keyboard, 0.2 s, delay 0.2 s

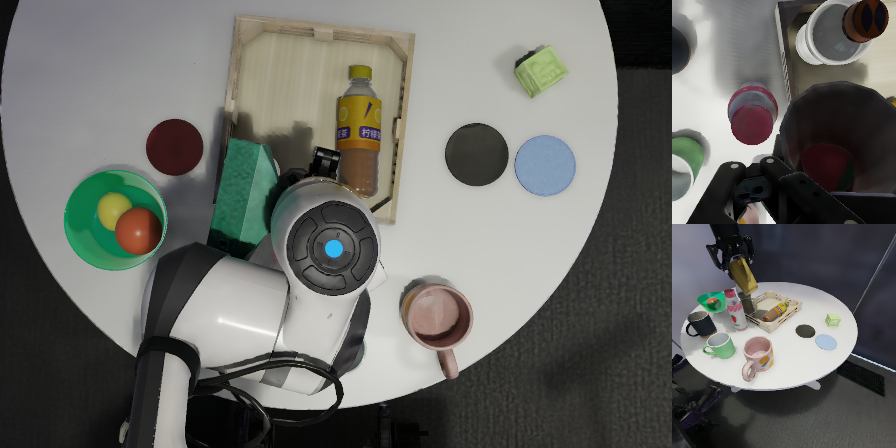R -26 834 72, -9 98 19, 25 -16 95, 77. Camera 1078, 1 100 5, 100 -1 0

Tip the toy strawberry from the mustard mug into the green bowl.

> a21 r6 k1 q1 l3 x41
